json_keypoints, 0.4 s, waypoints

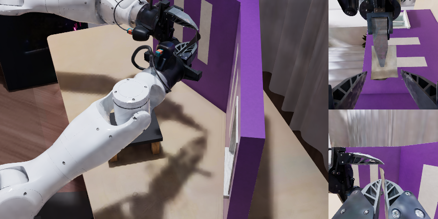R 588 -25 295, 77 64 0, 64 -77 1, 5. L 605 7 294, 50 -87 1, 0 -1 -100, 68. Camera 196 -908 1033, 24 67 -70, 94 -34 1
{"right": {"points": [495.0, -101.2, 295.2, 579.6, -15.1, 295.0, 595.5, -34.4, 295.3]}, "left": {"points": [545.4, 110.9, 292.6, 605.6, 6.5, 249.9, 605.3, 7.5, 338.1]}}

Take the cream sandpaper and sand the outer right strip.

{"right": {"points": [492.7, -108.1, 296.7, 578.6, -23.7, 295.8, 591.4, -39.0, 296.1]}, "left": {"points": [546.3, 116.2, 293.1, 608.0, 12.6, 249.6, 607.6, 13.6, 339.4]}}
